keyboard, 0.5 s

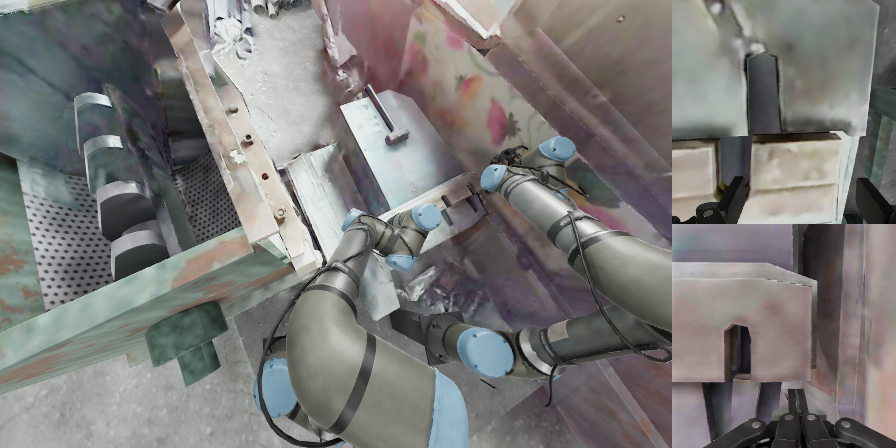R 678 839 391, 6 100 5, 88 -8 47, 1. L 237 876 216, -14 99 7, -87 -9 -48, 87. Camera 895, 6 96 27, 100 -6 0

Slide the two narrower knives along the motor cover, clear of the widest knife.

R> f5 w1 x1 L> d1 f5 w1
